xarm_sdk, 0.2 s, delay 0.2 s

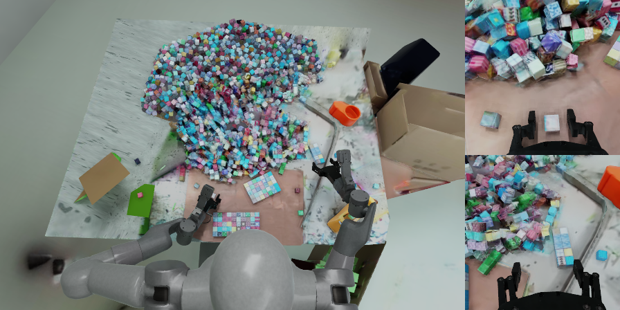R 457 -324 160, 77 21 -60, 26 -97 -1, 70. L 337 141 35, 70 -31 -64, -40 -92 0, 44. Camera 77 45 1252, 35 1 -94, 3 -100 0
right.set_servo_cartesian([456.5, -324.5, 159.6, -179.3, -53.0, 14.3])
right.set_gripper_position(850)
left.set_servo_cartesian([337.1, 141.4, 34.6, -179.9, -50.2, -23.7])
left.set_gripper_position(525)

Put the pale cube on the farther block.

left.set_servo_cartesian([336.4, 140.5, 23.1, -179.8, -50.1, -23.7])
left.set_gripper_position(0)
